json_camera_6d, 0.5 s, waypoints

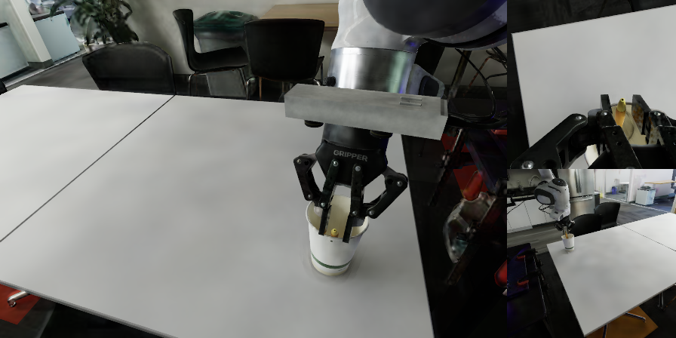R 109 78 384, -9 95 30, -88 -22 42, 27. Camera 427, -7 -79 -61
{"arm": {"position": [0.109, 0.078, 0.384], "rotation": [-0.461, 0.221, -0.860, -0.883, -0.218, 0.417], "gripper": 0.027}}

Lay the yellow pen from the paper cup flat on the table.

{"arm": {"position": [0.107, 0.078, 0.388], "rotation": [-0.428, 0.240, -0.872, -0.899, -0.215, 0.382], "gripper": 0.028}}
